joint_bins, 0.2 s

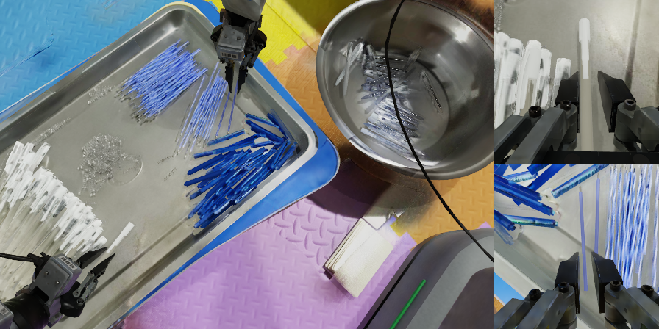R joints 19 60 -70 54 31 13 -79, 543 -119 29, -24 44 -86, 87 49 1, 12. L joints 13 -36 23 -66 -20 1 79, 520 251 24, 3 -67 -74, -100 -3 -1, 16. Camera 324 125 734, 15 -20 -97, -78 -63 1

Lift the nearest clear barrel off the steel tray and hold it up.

126 129 125 127 129 129 131 28 127 128 130 129 127 127 127 40
